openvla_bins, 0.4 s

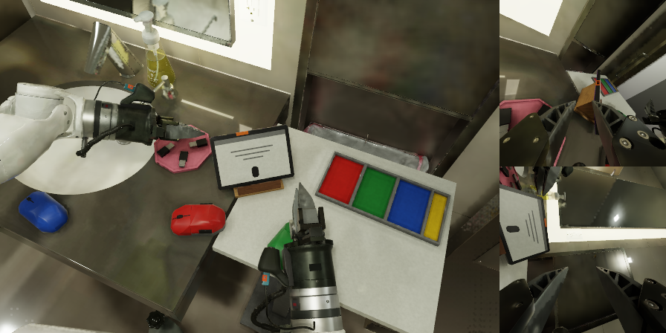R 84 44 619, -7 -94 33, 2 -33 -94, 40. L -115 -70 785, 92 9 37, 34 23 -91, 30. Camera 705, 0 -57 -83

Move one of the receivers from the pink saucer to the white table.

128 128 128 128 128 128 120 109 134 137 133 81 156 90
